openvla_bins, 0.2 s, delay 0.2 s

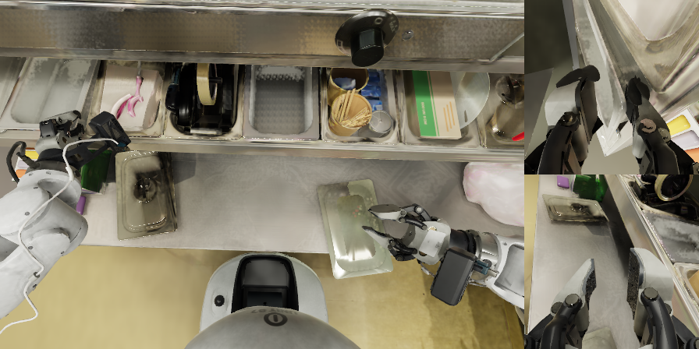R 188 80 446, -94 -29 18, 27 -95 -17, 28. L -397 -109 533, -28 -74 62, 12 61 78, 21. Camera 762, 0 -26 -97

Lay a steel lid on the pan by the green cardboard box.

128 128 128 128 128 128 58 124 133 121 131 141 127 47
